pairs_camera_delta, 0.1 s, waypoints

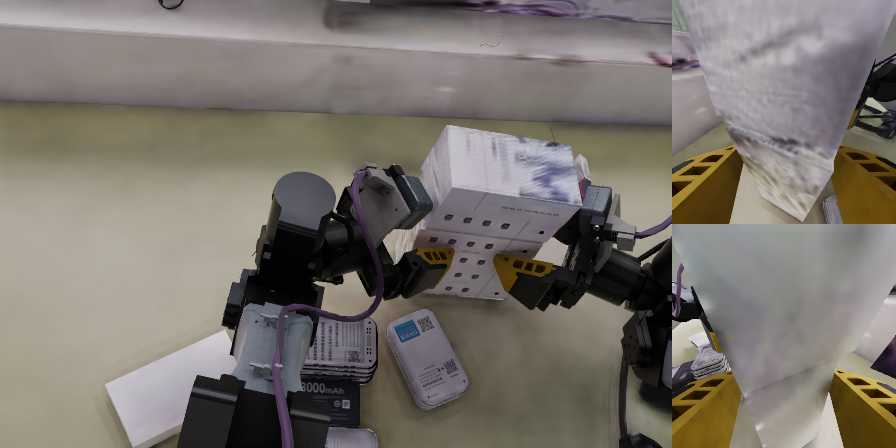R 199 10 867, -90 -41 13, 41 -73 55, 75. L 98 0 850, 88 -22 42, 40 81 -43, 74. Camera 847, 16 -45 -88

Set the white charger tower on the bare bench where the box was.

R: position x=+1 y=-25 z=-27 rotation rx=+5.7 ry=+1.5 rz=+0.7 grip=-40 | L: position x=+3 y=-33 z=-43 rotation rx=+4.5 ry=+0.9 rz=+0.3 grip=-41
